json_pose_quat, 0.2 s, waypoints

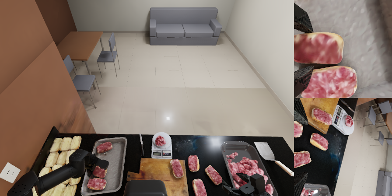R 265 -449 272, 75 30 -59, 37 -93 -1, 95. L 350 368 24, 0 0 -100, -97 24 0, 70. Camera -43 -23 1188, 70 3 -71, 3 -100 -1
{"right": {"position": [0.265, -0.449, 0.272], "rotation": [0.088, -0.877, -0.166, -0.442], "gripper": 0.095}, "left": {"position": [0.350, 0.368, 0.024], "rotation": [0.001, 0.617, -0.787, 0.001], "gripper": 0.070}}

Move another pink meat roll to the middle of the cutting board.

{"left": {"position": [0.349, 0.368, 0.032], "rotation": [-0.001, 0.617, -0.787, -0.001]}}
